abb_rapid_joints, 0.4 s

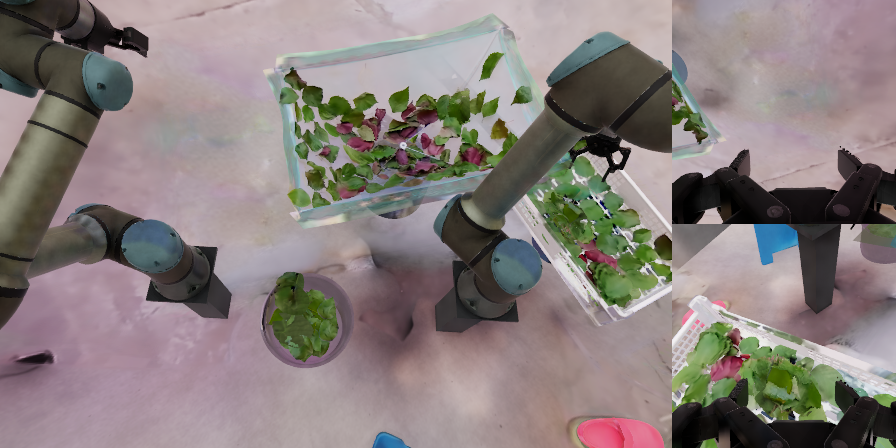R joints 43 -65 100 -96 -109 -6, 350 -719 440, -55 12 -83, 52 83 -22, 88. L joints 73 -128 112 -103 -81 -15, 368 476 799, 48 2 -88, -1 100 1, 88. Camera -315 -11 1466, 41 1 -91, 5 -100 1
T_ROB_R: MoveAbsJ [42.7,-65.1,100.0,-96.4,-108.8,-6.4], vmax, fine, tool0;
T_ROB_R: g_MoveTo 87.5;
T_ROB_L: MoveAbsJ [72.7,-127.5,112.5,-103.0,-81.4,-15.0], vmax, fine, tool0;
T_ROB_L: g_MoveTo 87.6;

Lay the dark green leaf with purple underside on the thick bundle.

T_ROB_R: MoveAbsJ [49.6,-88.6,104.4,-98.3,-103.7,18.3], vmax, fine, tool0;
T_ROB_R: g_MoveTo 87.4;
